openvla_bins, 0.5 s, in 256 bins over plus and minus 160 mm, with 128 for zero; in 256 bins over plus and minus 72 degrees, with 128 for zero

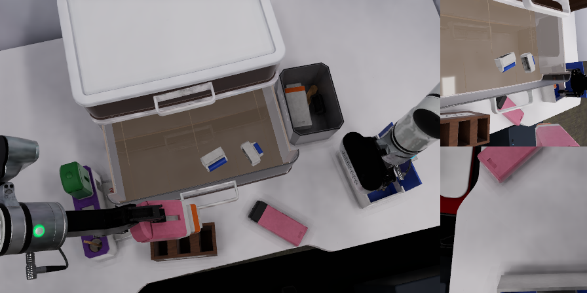R 291 43 923, 0 28 96, -34 -90 26, 54. L -103 102 665, 69 6 72, 69 -33 -64, 33. Camera 978, 0 -28 -96

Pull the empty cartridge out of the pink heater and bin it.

118 124 116 127 126 130 221 128 128 128 128 128 128 2
